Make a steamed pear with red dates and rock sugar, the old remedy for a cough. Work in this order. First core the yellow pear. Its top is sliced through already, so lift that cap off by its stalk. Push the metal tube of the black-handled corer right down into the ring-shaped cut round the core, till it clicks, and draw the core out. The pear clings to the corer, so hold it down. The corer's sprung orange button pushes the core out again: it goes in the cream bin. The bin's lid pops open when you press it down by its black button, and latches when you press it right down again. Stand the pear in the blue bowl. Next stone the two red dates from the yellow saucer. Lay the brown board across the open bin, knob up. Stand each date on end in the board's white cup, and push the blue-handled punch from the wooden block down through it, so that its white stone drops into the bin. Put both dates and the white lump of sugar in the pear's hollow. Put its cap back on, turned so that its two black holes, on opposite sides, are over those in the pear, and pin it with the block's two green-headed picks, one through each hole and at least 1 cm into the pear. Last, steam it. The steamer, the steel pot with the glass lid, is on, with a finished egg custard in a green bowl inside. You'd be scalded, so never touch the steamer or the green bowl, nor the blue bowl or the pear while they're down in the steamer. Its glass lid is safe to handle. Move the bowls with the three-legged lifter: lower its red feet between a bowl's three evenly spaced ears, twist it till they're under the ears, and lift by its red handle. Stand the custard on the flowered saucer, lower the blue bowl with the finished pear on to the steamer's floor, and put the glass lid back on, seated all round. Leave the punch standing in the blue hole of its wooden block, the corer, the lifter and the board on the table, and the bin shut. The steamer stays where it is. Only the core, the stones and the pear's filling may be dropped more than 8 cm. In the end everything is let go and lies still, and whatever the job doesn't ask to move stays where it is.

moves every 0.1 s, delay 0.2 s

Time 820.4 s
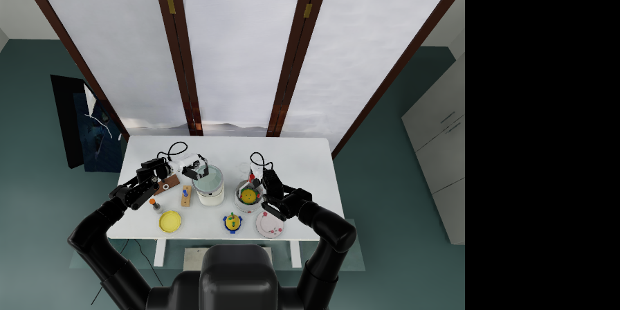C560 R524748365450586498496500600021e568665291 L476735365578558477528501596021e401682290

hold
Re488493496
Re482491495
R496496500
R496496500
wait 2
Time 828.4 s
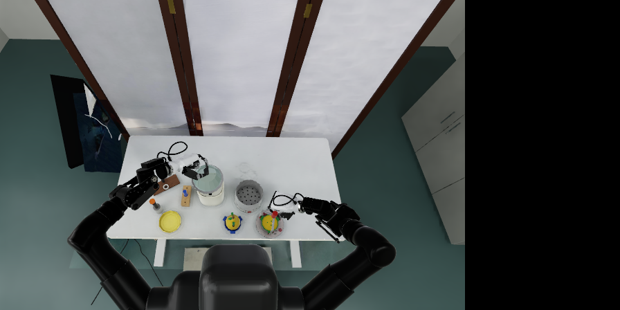C560 R549773333471587460418499557021e599680282 L476735365578558477528501596021e401682290

R500500500500511500490
R500499499500516500490
R499498499500519500490
R499498498500519501490
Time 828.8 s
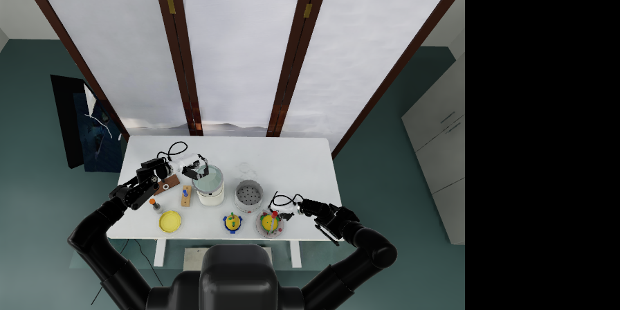C560 R549773333467587463425500566021e600680281 L476735365578558477528501596021e401682290

R499498498500519501490
R499499498500520500490
R499499498500519500490
R499499497499518501490
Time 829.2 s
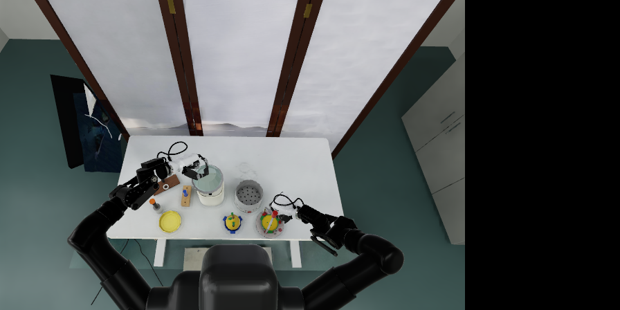C560 R549773333458587475447499585021e602678278 L476735365578558477528501596021e401682290

R498499498500518501490
R498500498500513500490
R498501496499509500490
R499501497499504500490
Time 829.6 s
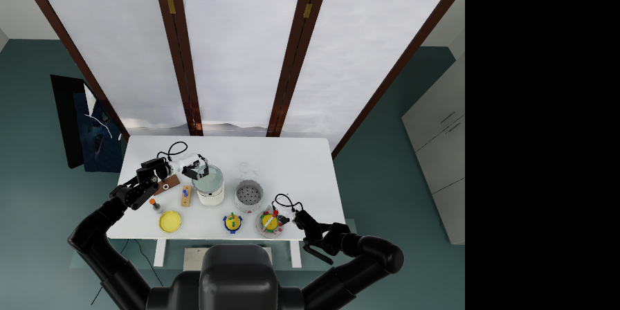C560 R550773334452587487472499596021e601678278 L476735365578558477528501596021e401682290

R498501498
R499501498
hold
hold
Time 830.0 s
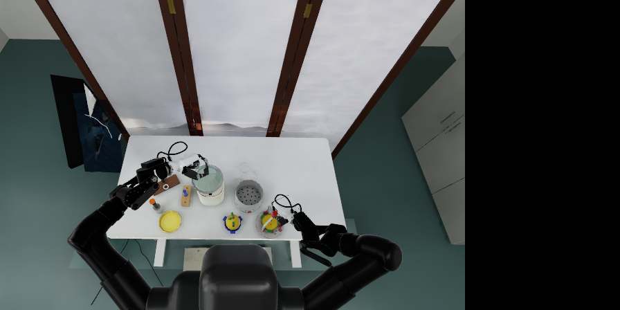C560 R549773333451587490477499597021e601678279 L476735365578558477528501596021e401682290

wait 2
R500495500
R500489502
R500484503
R499482503
R499477502
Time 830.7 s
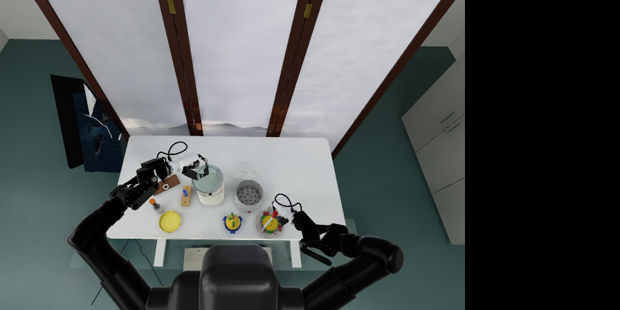C560 R549771333452587488477501597021e601677277 L476735365578558477528501596021e401682290

R498471502
R491464503
R484460503502498501490
R470457503503496501490
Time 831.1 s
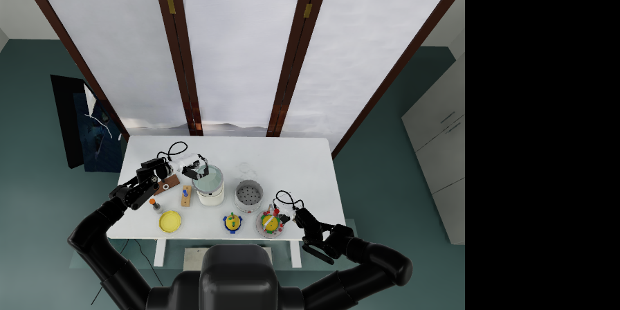C560 R549762333452587488478502597021e602674271 L476735365578558477528501596021e401682290

R460456504502496501490
R453470502502496499490
R451482503502497498490
R459494499500496498490
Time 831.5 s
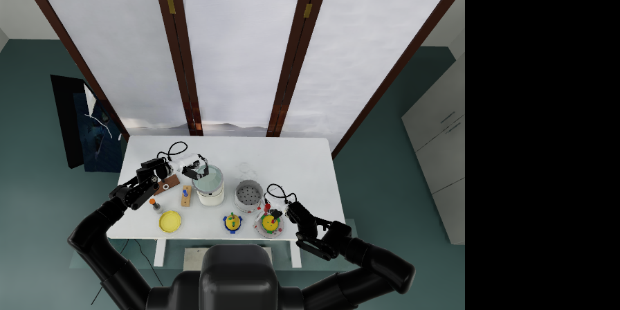C560 R535746333450586487474500597021e598667269 L476735365578558477528501596021e401682290

R468499499501497498490
R466502500500498498490
R459503500
R462506501500497499490
